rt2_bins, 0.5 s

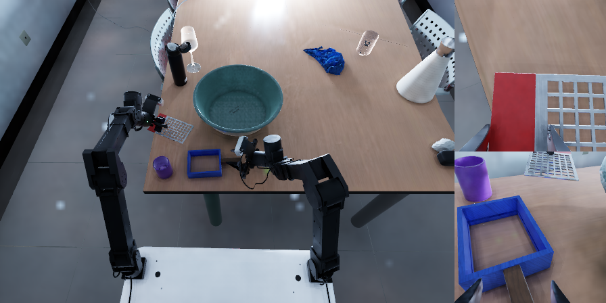R 400 -17 71, 28 89 -35, 95 -30 0, 52. L 559 298 82, 53 -21 -82, -40 -92 -2, 46. Camera -127 -28 980, 52 3 -85, 2 -100 -2

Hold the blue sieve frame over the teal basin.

0 128 128 128 128 128 128 103 129 128 128 128 128 128 173
